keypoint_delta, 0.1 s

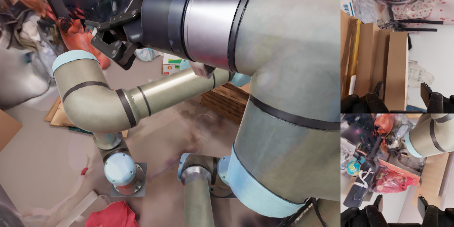R -92 174 268, -76 30 58, -47 35 -81, 60. L 199 589 705, 40 33 85, 5 -94 34, 62. Camera 1202, 1 87 49, 100 -1 0

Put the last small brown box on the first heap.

R500500500502499504498502496 L494499497501500499501500499
